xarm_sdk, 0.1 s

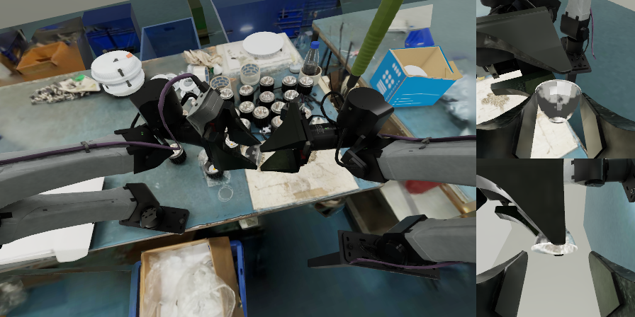R 119 3 229, -21 98 -1, -3 -2 -100, 70. L 119 26 234, -15 -99 -1, -99 15 1, 47. Camera -89 0 571, 49 15 -86, 16 -98 -8
right.set_servo_cartesian([118.9, 2.9, 229.1, -90.8, 2.0, 11.9])
right.set_gripper_position(686)
left.set_servo_cartesian([118.9, 26.2, 234.4, 121.5, -89.3, -39.9])
left.set_gripper_position(460)

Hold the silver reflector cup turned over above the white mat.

right.set_servo_cartesian([126.5, 11.3, 234.1, -90.8, 0.6, 11.2])
right.set_gripper_position(625)
left.set_gripper_position(397)
